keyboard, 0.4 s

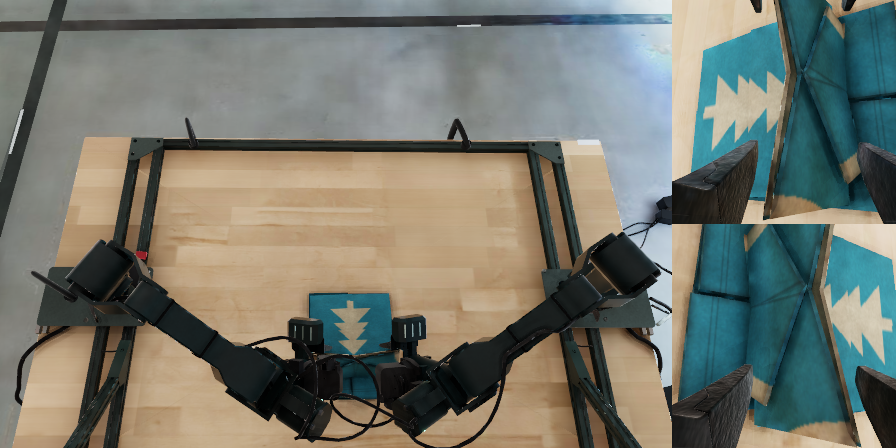R 111 985 179, -51 79 34, -4 -42 91, 56. L 0 979 173, 52 77 35, 0 42 -91, 54. Camera 1051, 2 91 42, 100 -2 0

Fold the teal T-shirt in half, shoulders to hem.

R> d7 f9 s44 k12 e1 z6 L> a4 f8 s44 k12 q1 z8
